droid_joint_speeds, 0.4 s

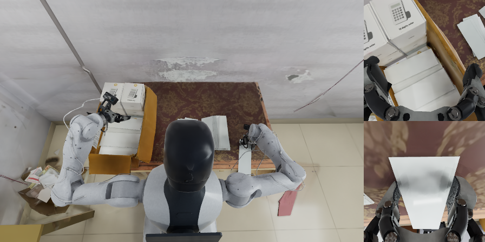R joints -18 -11 6 -90 3 24 67, 354 -475 9, 1 0 -100, -22 -98 0, 79. L joints 82 -19 -120 -119 -1 -10 -71, 430 334 373, 69 -41 -60, -53 -85 -4, 120. Camera -110 22 1267, 47 -3 -88, -2 -100 2

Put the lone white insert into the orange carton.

[-0.02, 0.06, -0.01, -0.07, 0.01, 0.01, -0.03, 0.41, 0.00, 0.00, 0.00, 0.00, 0.00, 0.00, 0.00, 0.00]
